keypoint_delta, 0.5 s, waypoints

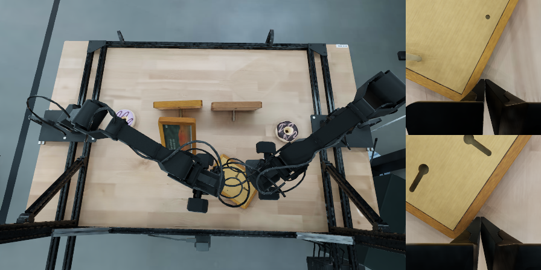R 189 862 129, -20 98 0, 2 1 100, 0. L 8 863 83, 32 94 -13, -14 -9 -99, 0. Camera 884, -1 95 30, 100 1 0

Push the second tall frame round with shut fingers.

R510501470485497501485497501 L496501530500500495508498503
